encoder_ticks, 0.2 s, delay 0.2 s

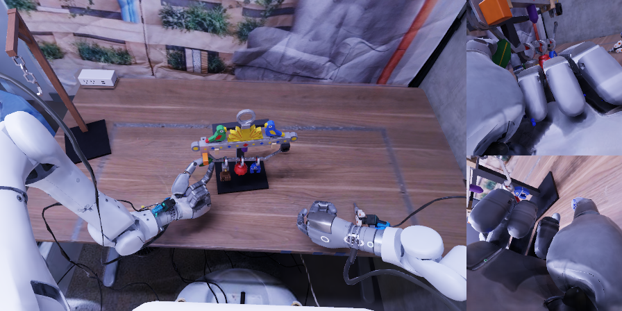R joints -102 -81 12 -127 -122 6 -23, 402 -187 109, 88 8 -46, 8 -100 -2, 28, tips -50 -146 239, -46 -179 238, -19 -135 143, 4 -133 146, 21 -137 140. L joints -41 32 169 -111 168 -18 -62, 505 115 172, 56 -53 64, 11 -72 -69, 21, tips -78 151 215, -80 184 217, -35 141 113, -14 141 110, 7 145 107. Camera 30 10 881, 58 4 -81, 6 -100 0
883,1130,2187,609,654,2121,1788,28,-50,-146,239,-46,-179,238,-19,-135,143,4,-133,146,21,-137,140,1581,2408,3973,787,3960,1845,1346,21,-78,151,215,-80,184,217,-35,141,113,-14,141,110,7,145,107

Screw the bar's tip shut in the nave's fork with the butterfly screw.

840,1250,2227,685,545,2077,1691,29,-49,-146,239,-45,-179,238,-19,-135,143,4,-133,146,21,-137,140,1581,2408,3973,787,3960,1845,1346,0,-78,151,215,-80,185,217,-35,141,113,-14,141,109,7,145,107
